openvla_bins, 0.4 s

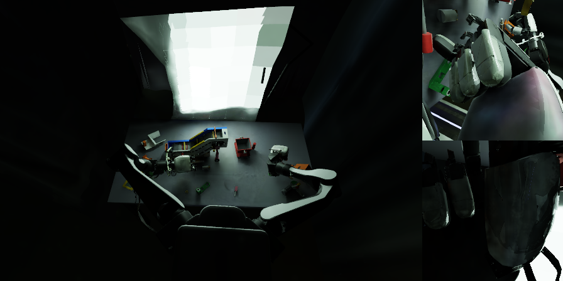R 377 128 1307, -15 43 89, -59 69 -43, 27, tips 30 98 74, 32 45 78, 27 73 8, 43 70 -3, 56 69 -17. L -135 155 1262, 23 46 86, 97 -21 -14, 12, tips 28 -88 77, 28 -49 79, 22 -72 16, 38 -71 6, 54 -70 -5. Camera 1221, 2 -54 -84

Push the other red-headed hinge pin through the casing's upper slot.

128 128 128 128 128 128 85 128 128 128 128 128 128 128 128 128 128 128 128 128 128 128 127 126 128 129 127 124 0 128 128 128 128 128 128 128 128 128 128 128 128 128 128 128
